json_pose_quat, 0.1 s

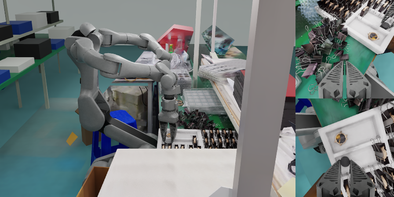R 490 -295 44, 1 0 -100, 95 -31 1, 37. L 521 3 41, 26 -27 -93, -74 -68 0, 8. Camera 527 -1768 816, -9 93 -34, 99 10 0
{"right": {"position": [0.490, -0.295, 0.044], "rotation": [0.002, 0.810, 0.587, 0.002], "gripper": 0.037}, "left": {"position": [0.521, 0.003, 0.041], "rotation": [0.075, 0.899, -0.394, 0.176], "gripper": 0.008}}

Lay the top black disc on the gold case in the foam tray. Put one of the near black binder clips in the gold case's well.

{"right": {"position": [0.490, -0.295, 0.048], "rotation": [0.001, 0.810, 0.587, 0.002], "gripper": 0.033}, "left": {"position": [0.515, 0.002, 0.042], "gripper": 0.000}}
